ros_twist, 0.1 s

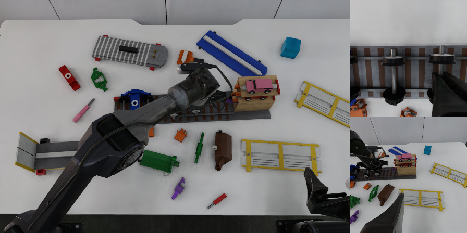R 113 -308 289, 84 3 -55, 2 -100 -2, 99. L 393 -60 40, 24 2 -97, 5 -100 -1, 7. Camera 11 5 845, 38 0 -92, -2 -100 -1

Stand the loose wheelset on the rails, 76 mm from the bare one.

right_twist: {linear: {x: 0.000, y: 0.000, z: 0.000}, angular: {x: 0.00, y: 0.00, z: 0.00}}
right_gripper: {position: 0.099}
left_twist: {linear: {x: -0.002, y: 0.003, z: -0.005}, angular: {x: 0.00, y: 0.00, z: 0.00}}
left_gripper: {position: 0.000}
